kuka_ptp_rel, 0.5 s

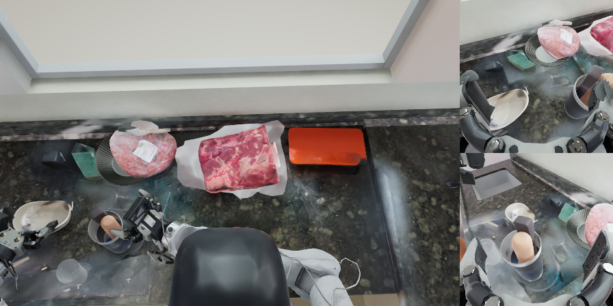R joints -40 -84 18 -104 -49 24 27, 371 257 264, 50 86 -13, 85 -51 -10, 120. L joints 100 -63 -148 -114 15 -44 -64, 365 481 289, 90 -33 -28, -34 -94 0, 120. Camera 41 -13 1262, 44 -2 -90, -4 -100 0

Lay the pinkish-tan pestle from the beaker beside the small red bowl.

R: PTP_REL {A1 4.42, A2 -0.73, A3 -8.55, A4 2.18, A5 0.79, A6 3.98, A7 -2.72}
